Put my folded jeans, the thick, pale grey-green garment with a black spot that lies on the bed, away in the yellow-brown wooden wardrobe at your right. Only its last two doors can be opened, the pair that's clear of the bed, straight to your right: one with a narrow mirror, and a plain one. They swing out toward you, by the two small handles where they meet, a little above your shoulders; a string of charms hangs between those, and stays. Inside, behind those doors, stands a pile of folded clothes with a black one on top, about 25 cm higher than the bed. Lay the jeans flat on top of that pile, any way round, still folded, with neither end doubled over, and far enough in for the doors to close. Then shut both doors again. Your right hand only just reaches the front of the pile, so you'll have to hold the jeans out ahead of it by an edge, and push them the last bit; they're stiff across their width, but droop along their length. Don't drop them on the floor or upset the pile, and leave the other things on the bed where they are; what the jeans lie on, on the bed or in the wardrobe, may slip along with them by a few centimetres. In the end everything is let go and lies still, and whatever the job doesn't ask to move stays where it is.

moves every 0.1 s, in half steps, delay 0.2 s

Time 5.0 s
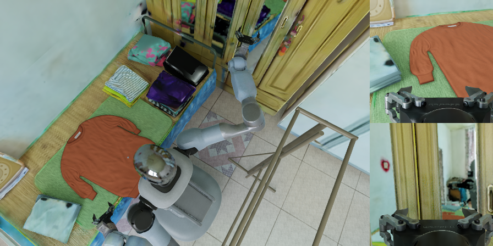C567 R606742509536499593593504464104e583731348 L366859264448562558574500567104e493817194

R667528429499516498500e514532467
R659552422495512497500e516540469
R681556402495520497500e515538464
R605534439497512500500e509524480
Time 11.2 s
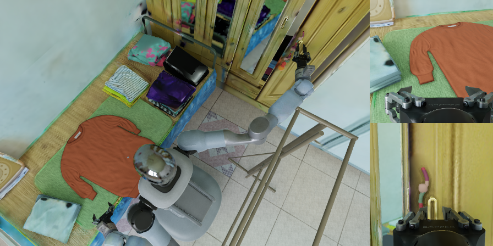C567 R670739468525500597597499475029e588743334 L366859264448562558574500567104e493817194

R415506526498524501486
R422504528498516501490
R427504534500516500489
R439502533500528500491
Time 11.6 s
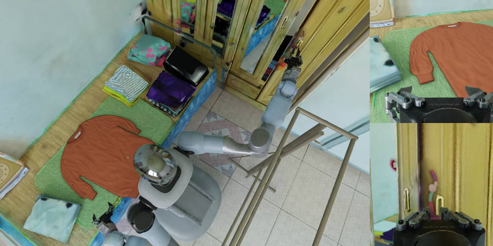C567 R657739469539500592592500461016e585736321 L366859264448562558574500567104e493817194

R438502536499516498495
R449504542497516500493
R476500540500532500494
R469498562500532500500
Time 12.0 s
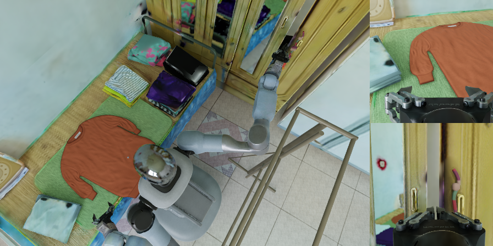C567 R651740474557500582582500443002e584731327 L366859264448562558574500567104e493817194

R483504564500532500500
R518494556500530497500
R538494555500528500500
R555492525500518500500
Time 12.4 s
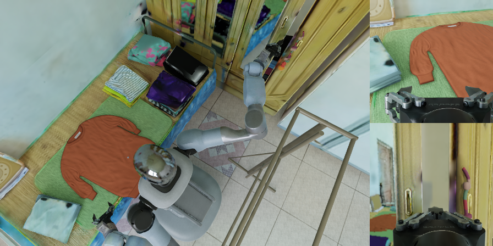C567 R648741487574500568568499426000e583729343 L366859264448562558574500567104e493817194

R555492501502506499500
R549492472
R526498465
R511498460
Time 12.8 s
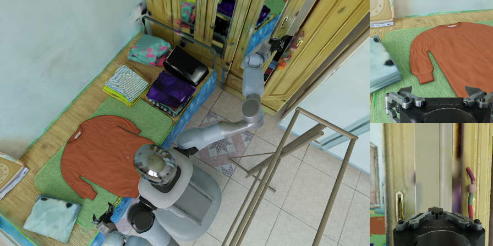C567 R658740489579500561561500421000e582729352 L366859264448562558574500567104e493817194

R504502458
R502502443500502500500
R510502427
R511502447
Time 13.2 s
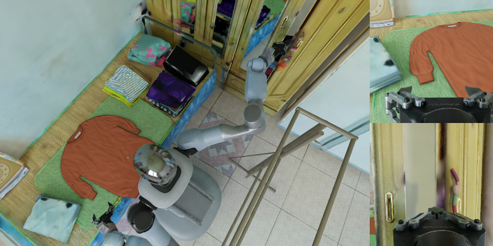C567 R659739480579500562562500421000e582729345 L366859264448562558574500567104e493817194

R516502448500508500500
R514502439500510500500
R509502445500506500500
R517502442500508500500
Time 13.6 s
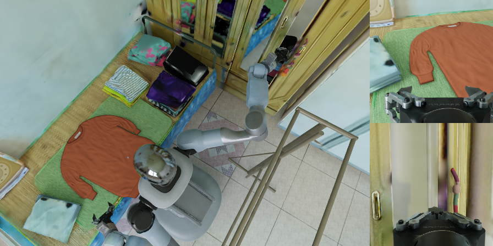C567 R661739469581500559559500419000e582727336 L366859264448562558574500567104e493817194

R523502434500508500500
R521502444500508500500
R528502443500508500500
R526502447500506500500
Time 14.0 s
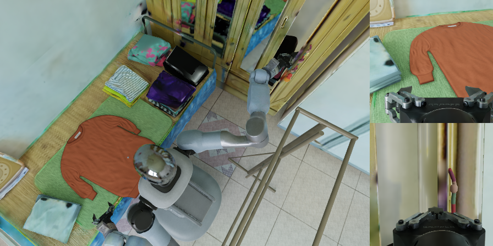C567 R665739456584500554554499416000e581726328 L366859264448562558574500567104e493817194

R525500448500506500500
R517500468
R514502476500504500500
R513502479
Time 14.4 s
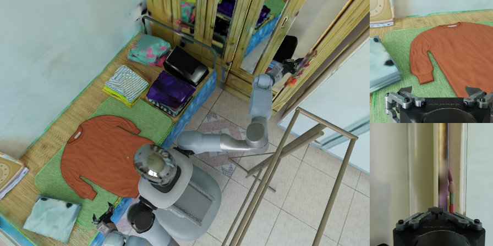C567 R670739447586500550550500414000e581726322 L366859264448562558574500567104e493817194

R515500474500504500500
R512500480
R512500483
R511502485500502500500
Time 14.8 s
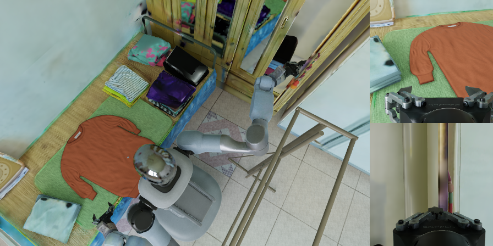C567 R672739443587500549549500413000e580726320 L366859264448562558574500567104e493817194

R510502487
R508500485500504500500
R510498484
R507500489
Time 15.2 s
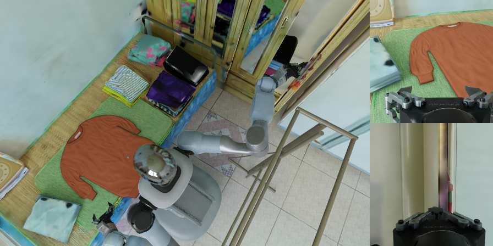C567 R674740440588500548548500412000e580726318 L366859264448562558574500567104e493817194

R503500495
hold
hold
hold
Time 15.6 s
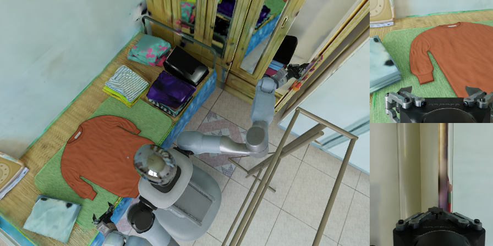C567 R675739439588500547547500412000e580726318 L366859264448562558574500567104e493817194

R489502527500496500514
R475506555500490500508
R466506572500488500506
R480500542500494500500
R480498542502492499505
R475500555502490499505
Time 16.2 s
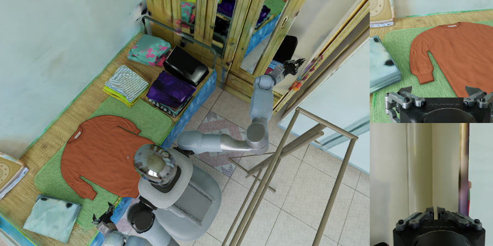C567 R670741450585501552552500415007e581727323 L366859264448562558574500567104e493817194

R465504571500488500500
R479500544500492500500
R482498541499494498507
R477500553499492498507
